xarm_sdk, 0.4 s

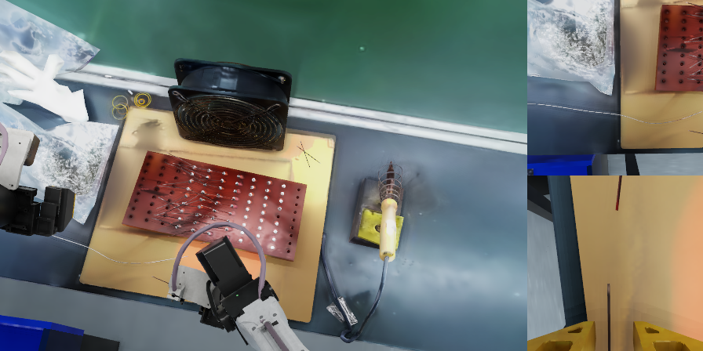R 207 18 24, 5 39 -92, 100 -10 1, 17. L 276 276 307, 44 0 -90, -1 -100 -1, 94. Camera 95 -97 1102, 32 6 -95, 17 -99 0
right.set_servo_cartesian([207.3, 17.6, 23.9, 179.4, -22.9, 84.8])
right.set_gripper_position(156)
left.set_servo_cartesian([275.5, 275.7, 307.2, -179.5, -26.4, -0.5])
left.set_gripper_position(849)

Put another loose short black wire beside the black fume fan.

right.set_servo_cartesian([205.0, 15.1, 15.2, 180.9, -21.8, 84.2])
right.set_gripper_position(134)
left.set_servo_cartesian([275.7, 275.6, 307.3, -179.5, -26.4, -0.5])
left.set_gripper_position(850)
